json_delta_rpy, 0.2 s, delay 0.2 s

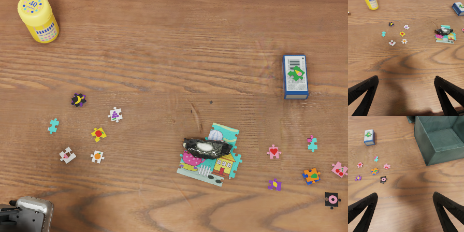R 158 -262 109, 74 -10 -67, -16 -99 -3, 91. L 136 217 120, 70 -17 -69, -19 -98 4, 91. Camera 5 1 850, 39 7 -92, 6 -100 -5

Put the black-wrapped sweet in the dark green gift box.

{"right": {"position": {"x": 19.0, "y": 34.6, "z": -2.2}, "rotation": {"roll": -5.9, "pitch": 6.7, "yaw": 7.8}, "grip": 0.73}}
